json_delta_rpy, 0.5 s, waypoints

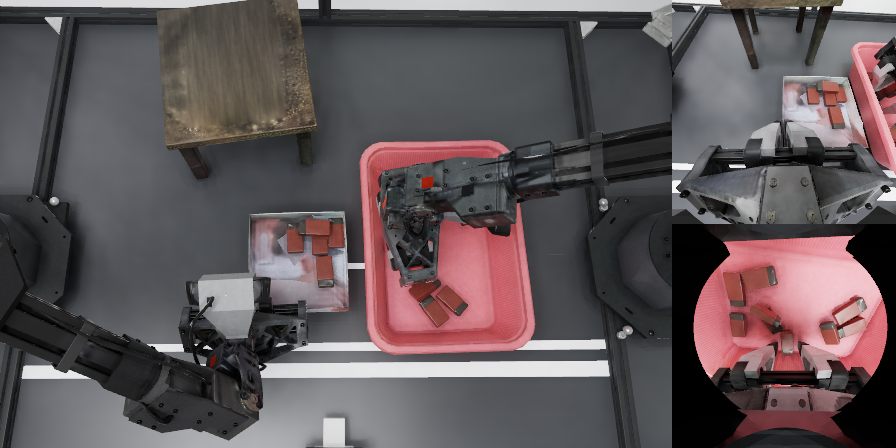R 36 -99 18, -1 0 -100, -99 -17 1, 36. L -31 110 54, 75 4 -66, 5 -100 0, 2. Camera -172 0 795, 29 -1 -96, 0 -100 1

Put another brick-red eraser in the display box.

{"right": {"position": {"x": 2.0, "y": 0.3, "z": 0.0}, "grip": 0.21}, "left": {"position": {"x": -0.1, "y": -0.1, "z": -0.1}, "grip": 0.00}}
